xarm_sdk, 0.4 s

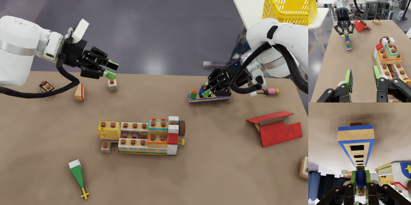R 650 -195 57, -13 76 -64, -99 -15 2, 22. L 603 127 196, -7 -91 -40, -99 1 16, 44. Camera 12 -32 778, 62 3 -78, 4 -100 0
right.set_servo_cartesian([650.4, -195.4, 57.1, 178.6, 50.0, -82.2])
right.set_gripper_position(209)
left.set_servo_cartesian([602.7, 127.1, 195.9, 158.9, -64.5, -71.3])
left.set_gripper_position(432)

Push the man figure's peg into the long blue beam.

right.set_servo_cartesian([650.3, -195.4, 48.7, 178.8, 50.0, -82.1])
right.set_gripper_position(5)
left.set_servo_cartesian([602.7, 127.0, 196.0, 158.8, -64.5, -71.2])
left.set_gripper_position(426)
